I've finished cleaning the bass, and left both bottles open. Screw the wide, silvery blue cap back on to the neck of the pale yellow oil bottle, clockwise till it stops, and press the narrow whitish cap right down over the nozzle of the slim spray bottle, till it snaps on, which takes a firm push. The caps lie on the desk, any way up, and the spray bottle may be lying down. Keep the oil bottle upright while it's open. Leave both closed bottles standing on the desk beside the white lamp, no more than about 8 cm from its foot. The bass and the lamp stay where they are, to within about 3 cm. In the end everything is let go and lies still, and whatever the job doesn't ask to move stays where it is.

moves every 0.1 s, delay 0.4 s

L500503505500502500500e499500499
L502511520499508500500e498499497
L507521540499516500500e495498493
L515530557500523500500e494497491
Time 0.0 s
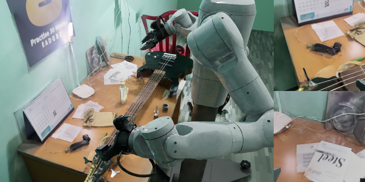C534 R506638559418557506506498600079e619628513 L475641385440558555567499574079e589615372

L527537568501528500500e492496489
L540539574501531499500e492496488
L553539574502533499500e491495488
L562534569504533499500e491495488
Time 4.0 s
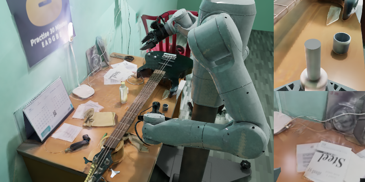C534 R506638559418557506506498600079e619628513 L522681465513549586599499486015e578621372

L495479513
L492465520500506498490
L491458524499512495490
L487454526500514495490
L487455526500515495490
L487456526499515495490e429508508
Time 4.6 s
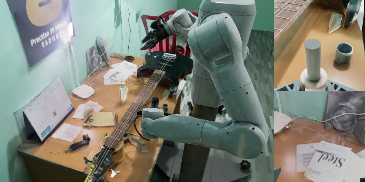C534 R506638559418557506506498600079e619628513 L521677468513549586599499486015e578621372

L487456526498514495490e425501510
L488459524498515496490
L488458525499515495490
L491475516499508497490e459493516
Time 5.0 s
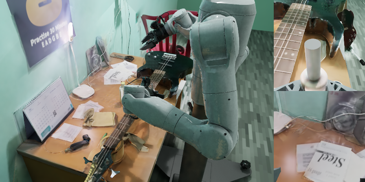C534 R506638559418557506506498600079e619628513 L518657479537547580593486465015e556628378

L494492506e483493500
L499503499
hold
L499501499
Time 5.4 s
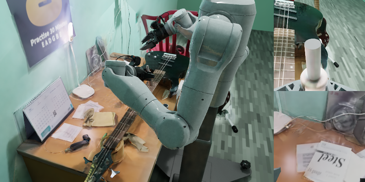C534 R506638559418557506506498600079e619628513 L515640488556545570582478448015e531628385

L498501499
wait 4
R497501497500499500500e498501502
R488502489499495500500e493502507
R476504478498490500500e486504514
R467505467498485500500e479506520
R462507457499481499500e474505525
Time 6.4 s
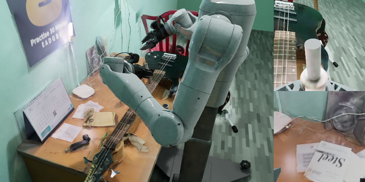C534 R506638559418557506506498600079e618628514 L514640489557545569582478447015e527627385

R460508450500478498500e469504530
R463512446502475495500e465501533
R469516448504474493500e462497536
R477520453506475491500e462493536
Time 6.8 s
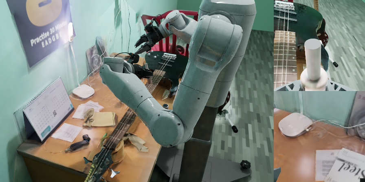C534 R496641548419557491489501599079e612630519 L514640489557545569582478447015e527627385

R486526462509476489500e464489535
R495530473512478488500e466485534
R502532487513481487500e469482532
R507532500514484486500e472480529
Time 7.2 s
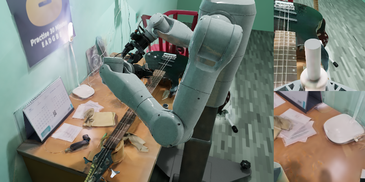C534 R483647527432565466455500589079e599629533 L514640489556545569582478447015e527627385

R510530512514487486500e476479526
R512526518513490488500e481480522
R511520522511493490500e486483518
R510515519509496492500e490487513
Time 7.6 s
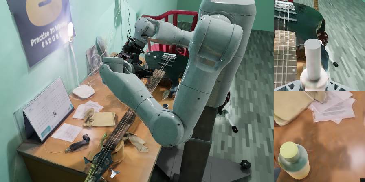C534 R482659517454579460432499574079e587625545 L514640489556545569582478447015e527627385

R505508514506498495500e494492507
R502503505502499498500e497497503
hold
hold
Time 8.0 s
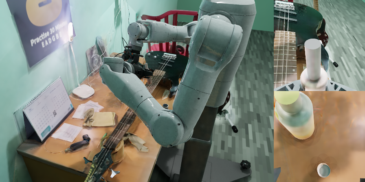C534 R487670523476592470422500562079e579617554 L514640489556545569582478447015e527627385

hold
hold
R498511498503498498467
R496523495507497495467
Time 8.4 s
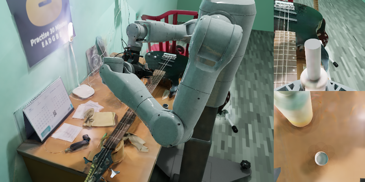C534 R488672526480594474421500561079e577615555 L514640489556545569582478447015e527627385

R494527491507496494482
R494527490507496494500
R495524493504498497500e484500494
R497520493e493501496
R499513499
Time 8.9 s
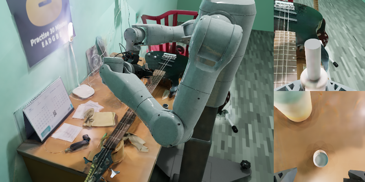C534 R488678525485597480419500559048e574616554 L514640489556545569582478447015e527627385

R500507498
R501503498500500500460
R501502498500500499460
R501501498500500499469
